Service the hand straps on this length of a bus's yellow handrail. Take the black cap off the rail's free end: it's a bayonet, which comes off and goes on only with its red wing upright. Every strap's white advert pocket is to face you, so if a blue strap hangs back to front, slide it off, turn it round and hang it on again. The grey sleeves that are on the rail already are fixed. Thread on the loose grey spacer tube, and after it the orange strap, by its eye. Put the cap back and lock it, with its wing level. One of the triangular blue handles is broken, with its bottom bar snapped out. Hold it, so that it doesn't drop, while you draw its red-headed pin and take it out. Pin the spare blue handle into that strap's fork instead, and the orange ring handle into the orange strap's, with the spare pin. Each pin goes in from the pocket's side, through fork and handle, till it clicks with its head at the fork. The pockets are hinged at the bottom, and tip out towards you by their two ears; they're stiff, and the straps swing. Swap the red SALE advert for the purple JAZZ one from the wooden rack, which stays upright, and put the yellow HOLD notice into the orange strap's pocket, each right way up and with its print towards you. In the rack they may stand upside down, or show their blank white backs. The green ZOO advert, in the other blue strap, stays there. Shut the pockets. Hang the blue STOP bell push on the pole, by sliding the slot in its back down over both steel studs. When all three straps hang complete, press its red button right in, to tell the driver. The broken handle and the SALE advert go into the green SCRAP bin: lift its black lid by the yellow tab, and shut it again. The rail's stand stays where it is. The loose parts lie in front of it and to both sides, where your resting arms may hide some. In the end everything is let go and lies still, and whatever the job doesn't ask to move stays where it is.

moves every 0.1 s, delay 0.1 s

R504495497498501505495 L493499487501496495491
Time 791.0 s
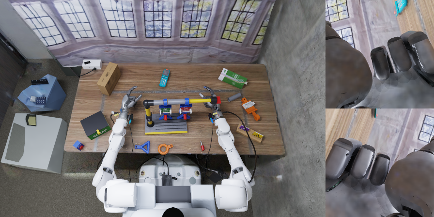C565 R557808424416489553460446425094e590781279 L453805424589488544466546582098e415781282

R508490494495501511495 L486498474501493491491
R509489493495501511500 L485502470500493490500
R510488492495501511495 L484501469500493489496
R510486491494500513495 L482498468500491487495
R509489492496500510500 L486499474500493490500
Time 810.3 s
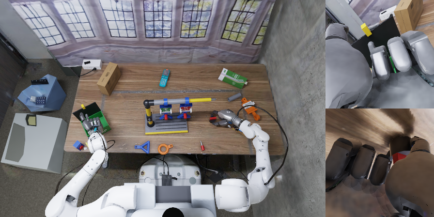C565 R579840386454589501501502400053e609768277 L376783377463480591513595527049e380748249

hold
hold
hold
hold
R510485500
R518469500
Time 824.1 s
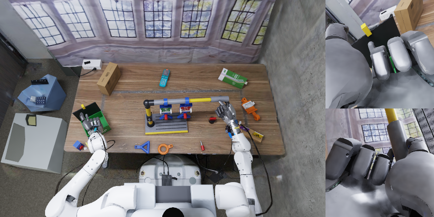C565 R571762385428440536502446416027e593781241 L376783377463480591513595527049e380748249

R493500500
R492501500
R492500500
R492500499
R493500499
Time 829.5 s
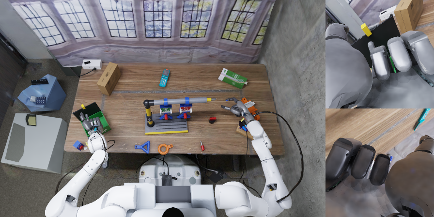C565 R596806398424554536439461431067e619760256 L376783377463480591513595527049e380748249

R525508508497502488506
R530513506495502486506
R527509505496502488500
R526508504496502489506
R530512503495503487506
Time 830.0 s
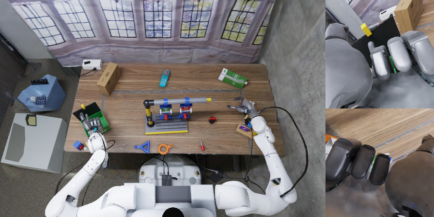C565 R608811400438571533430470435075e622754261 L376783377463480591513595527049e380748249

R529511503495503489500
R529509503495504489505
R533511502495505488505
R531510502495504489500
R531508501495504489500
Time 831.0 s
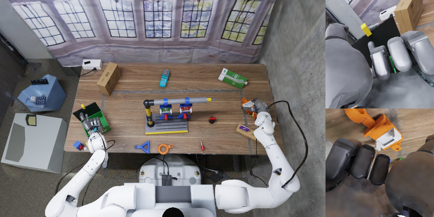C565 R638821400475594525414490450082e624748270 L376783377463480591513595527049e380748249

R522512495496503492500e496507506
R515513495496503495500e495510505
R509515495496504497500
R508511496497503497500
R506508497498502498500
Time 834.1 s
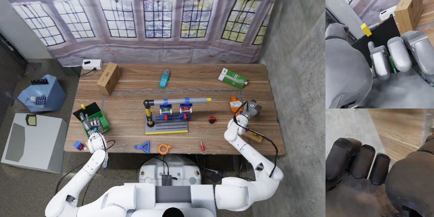C565 R637819394541590515422543454082e614761281 L376783377463480591513595527049e380748249

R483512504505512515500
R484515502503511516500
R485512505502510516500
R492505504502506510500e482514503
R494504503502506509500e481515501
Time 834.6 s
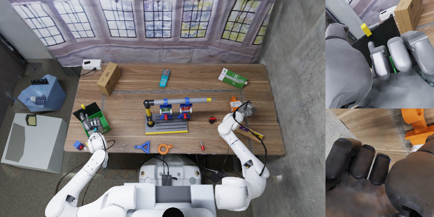C565 R628824397520597515407524472082e604770285 L376783377463480591513595527049e380748249

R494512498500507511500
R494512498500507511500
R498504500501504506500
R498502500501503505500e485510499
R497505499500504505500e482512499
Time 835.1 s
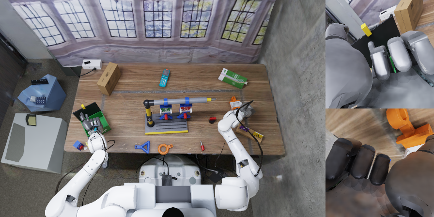C565 R626827397508598516403511480082e598774286 L376783377463480591513595527049e380748249

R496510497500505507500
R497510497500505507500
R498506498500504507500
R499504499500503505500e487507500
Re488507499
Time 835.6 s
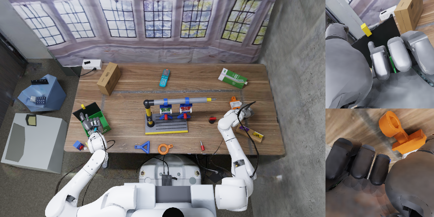C565 R624830397499599516401501487082e592778287 L376783377463480591513595527049e380748249

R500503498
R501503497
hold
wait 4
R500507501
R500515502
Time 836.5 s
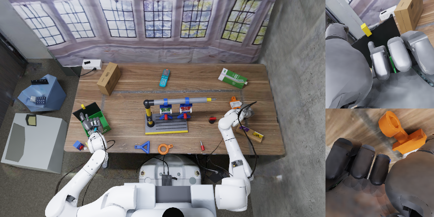C565 R624831397498599516401500488082e588779287 L376783377463480591513595527049e380748249

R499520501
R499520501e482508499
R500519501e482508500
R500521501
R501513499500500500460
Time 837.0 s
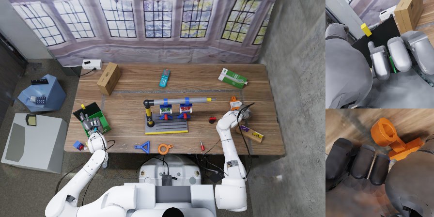C565 R623840398498599516401500487082e583782287 L376783377463480591513595527049e380748249

R500504499500500500460
R501500500500501500460
R502500500500501500460
R502500500500500500460
R501491500
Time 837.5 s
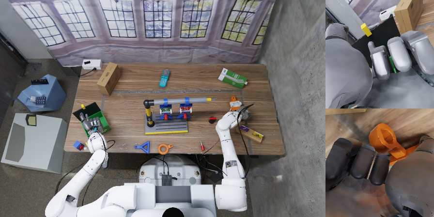C565 R623842398497599516401499487067e582782287 L376783377463480591513595527049e380748249

R501482500
R501476502
R500474503
R500482504e499500501
R500490504e495501501
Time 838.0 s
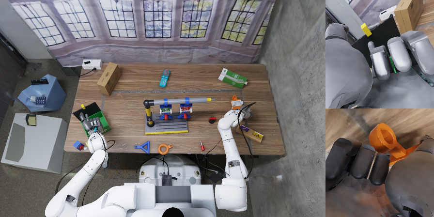C565 R624834397498599515401500487067e585781287 L376783377463480591513595527049e380748249

R498498502
hold
R499499502
R499499501
hold
R500498501
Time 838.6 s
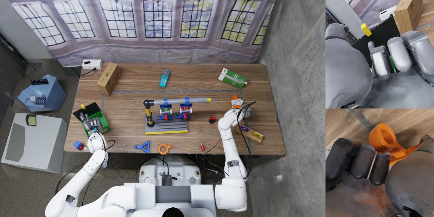C565 R623833397497599516401499487067e584782285 L376783377463480591513595527049e380748249

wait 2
R498492500504495495490
R496485500508490490490
R494485497508487488490
R494487495506486488490
R494487495505486488490
R494486496504486488490
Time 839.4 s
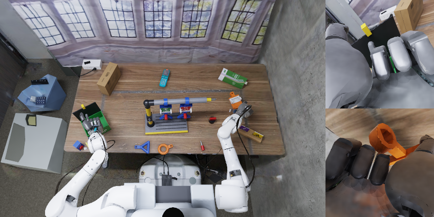C565 R621825399511595529407520470067e587784274 L376783377463480591513595527049e380748249

R493488495504486488490
R493488494504486487490
R493489493503486486490
R492488493502486486490
R493486494502487486490
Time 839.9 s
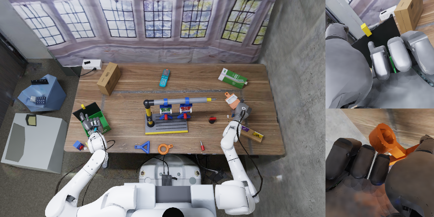C565 R617817398524589540424543450067e594783260 L376783377463480591513595527049e380748249

R493485494503487486490
R493486494503487486490
R493486494502487485490
R492486494502487485490
R491486494502487486490
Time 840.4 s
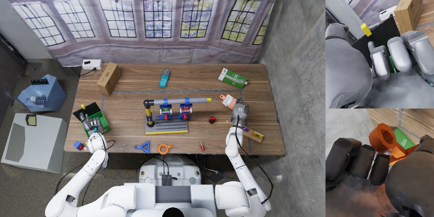C565 R612808396535577553454563438067e604776250 L376783377463480591513595527049e380748249

R490487494502487486490
R490486494502487485490
R490486494502487485490
R490487494502487485490
R490486494502487485490
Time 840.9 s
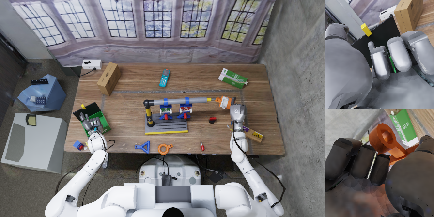C565 R606800394540565565487574434067e612766245 L376783377463480591513595527049e380748249

R490486494502487485490
R490486495502487485490
R489487495502488485490
R489487496502488485490
R488487497502488485490
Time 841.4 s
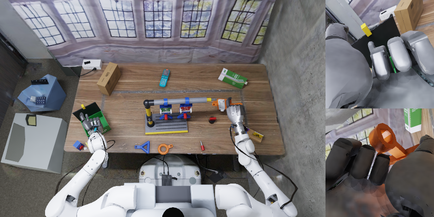C565 R600793392539552576522575438067e620755244 L376783377463480591513595527049e380748249

R488487498503488485490
R488488498502487485490
R489490498502488485490
R490489498502488484490
R489490497502488485490
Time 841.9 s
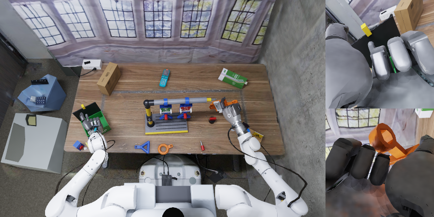C565 R593786391533540586552568449067e625746246 L376783377463480591513595527049e380748249

R490489498502488485490e503491499
R491489497502488485490e501495496
R494486497503489486490
R493485497503489485490
R492487497503489484490
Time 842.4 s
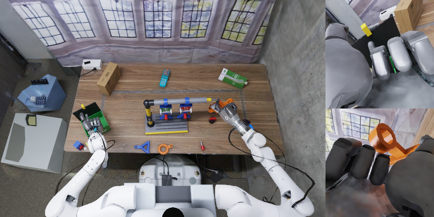C565 R585781389521529593578552466067e627740246 L376783377463480591513595527049e380748249

R491487497503489485490e501497499
R491487497503489485490e500501499
R490485499503490485490
R488482501503490485490
R488487500502490486490
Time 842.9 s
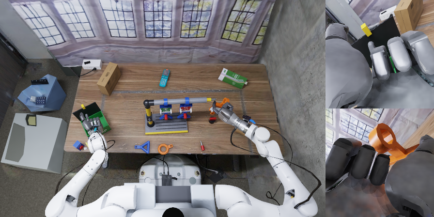C565 R579775387507521598596526487067e628736247 L376783377463480591513595527049e380748249

R490491500501492488490e500501506
R493494501501495491490e499506504
R495491503502497495490
R495493502502496494490
R494494502501495491490
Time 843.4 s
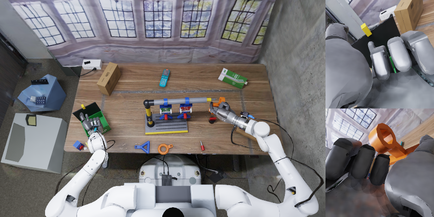C565 R575773387500519598599510498067e628735250 L376783377463480591513595527049e380748249

R494493502501495490490e500502507
R495493502501496492490e499507505
R497493503501498498490
R499495502
hold
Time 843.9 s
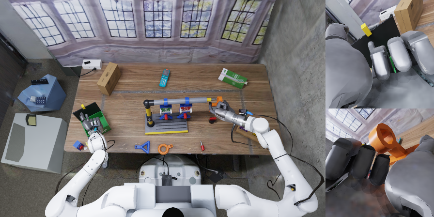C565 R573771387496519598600500504067e629734252 L376783377463480591513595527049e380748249

R502500501
R502500501
R501499501
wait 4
R498499501
R495498502500501500490
R493497502
R490498500e498511502
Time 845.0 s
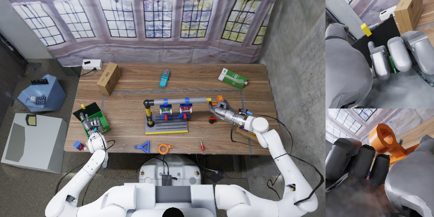C565 R572770388498519598600500502067e629735253 L376783377463480591513595527049e380748249

R490499499e497514502
R490498499
R490497499
R492500499
R492501499e497511501
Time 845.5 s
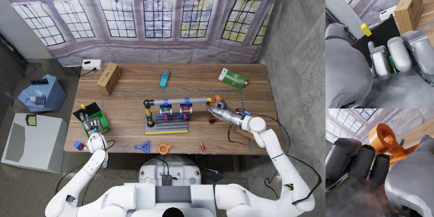C565 R569770388498519598600500502067e628738253 L376783377463480591513595527049e380748249

R492500499e497514502
R490498499
R491497499
R492499499
R491500499
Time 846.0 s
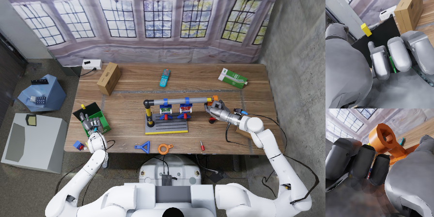C565 R566770388497519598600500503067e627741254 L376783377463480591513595527049e380748249

R491500499e497510502
R492500498e496511502
R490498499
R491499499
R492500499
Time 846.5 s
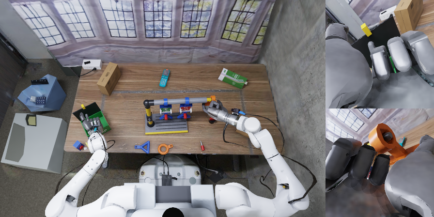C565 R563770388497519598600500503067e626744255 L376783377463480591513595527049e380748249

R492500499
R500500500
R500500500500500500490
hold
hold
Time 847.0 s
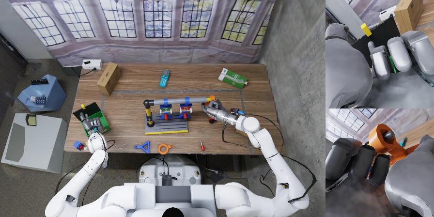C565 R562770389498519598600500502067e626744256 L376783377463480591513595527049e380748249

R498500499
R498500499
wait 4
R497500500
R494500499
R500500500
R500500500500500500490
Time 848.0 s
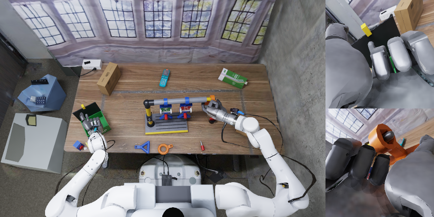C565 R562770389499519598600500501067e626744256 L376783377463480591513595527049e380748249

hold
hold
hold
hold
R498500500
R494500500
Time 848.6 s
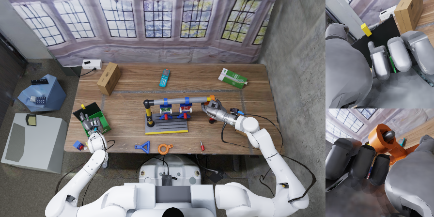C565 R562770389499519598600500501067e626744256 L376783377463480591513595527049e380748249

R494500500
R494499498
R493499498e497508501
R493499499e497509501
R493498500
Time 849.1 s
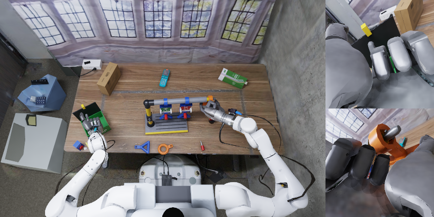C565 R559770388500519598600500500067e626745257 L376783377463480591513595527049e380748249

R493499500
R494499500
R496499499
R499499500
hold
